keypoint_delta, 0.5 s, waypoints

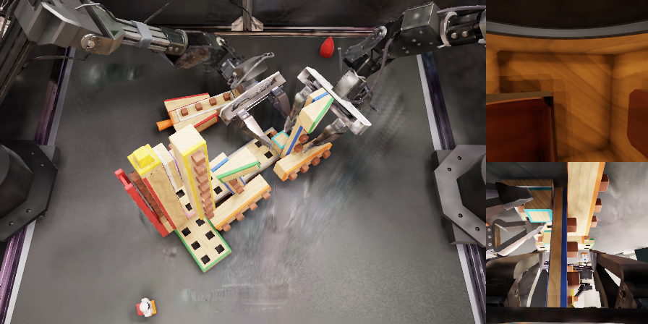R 103 629 334, -59 68 -44, 60 0 -80, 49. L 78 684 370, 59 25 -77, 79 0 61, 53. Camera 729, 0 91 41, 100 0 0

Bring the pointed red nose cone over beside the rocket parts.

R525473522494496504504503500 L483473516496506496486502495
